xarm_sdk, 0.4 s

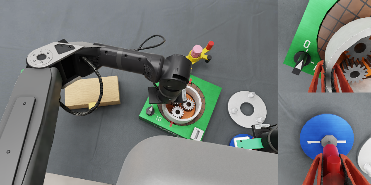R 265 -274 81, 0 0 -100, 98 19 0, 22. L 361 19 99, -1 -1 -100, 18 -98 0, 7. Camera 160 73 787, 31 4 -95, 13 -99 0
right.set_servo_cartesian([264.8, -274.3, 81.1, -179.9, 0.3, 101.1])
right.set_gripper_position(191)
left.set_servo_cartesian([361.2, 19.5, 98.9, 179.7, 0.6, 10.3])
left.set_gripper_position(59)

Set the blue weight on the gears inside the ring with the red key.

right.set_servo_cartesian([266.0, -275.4, 93.0, -180.0, 0.2, 101.1])
right.set_gripper_position(67)
left.set_servo_cartesian([360.0, 17.9, 91.9, 179.7, 0.3, 10.5])
left.set_gripper_position(0)
